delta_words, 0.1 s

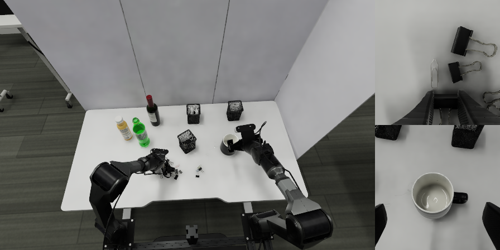R 219 840 437, -14 75 64, 98 1 21, 99. L -153 1025 358, 1 99 16, 99 0 -12, 23. Camera 1040, -2 85 53, 100 2 0

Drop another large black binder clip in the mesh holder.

R right 0 open 1 L up 25 tipaway 0 close 8
